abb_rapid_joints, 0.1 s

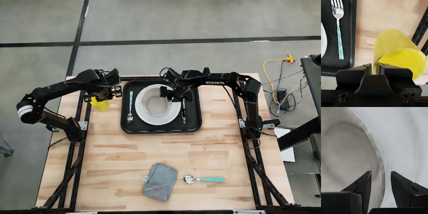R joints -26 116 84 -39 -9 65, 181 -44 66, 0 37 -93, 0 -93 -37, 20. L joints 34 78 62 -71 -15 -66, 161 289 145, 24 7 -97, -18 98 3, 5. Camera -321 7 1024, 44 1 -90, -1 -100 -1
T_ROB_R: MoveAbsJ [-26.5,116.3,84.0,-39.0,-8.9,64.6], vmax, fine, tool0;
T_ROB_R: g_MoveTo 19.8;
T_ROB_L: MoveAbsJ [33.6,77.9,61.9,-70.7,-14.6,-66.1], vmax, fine, tool0;
T_ROB_L: g_MoveTo 5.0;

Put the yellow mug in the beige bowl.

T_ROB_R: MoveAbsJ [-26.5,116.3,83.7,-38.9,-8.9,64.6], vmax, fine, tool0;
T_ROB_R: g_MoveTo 22.7;
T_ROB_L: MoveAbsJ [33.7,77.5,62.7,-71.5,-14.5,-66.1], vmax, fine, tool0;
T_ROB_L: g_MoveTo 0.0;
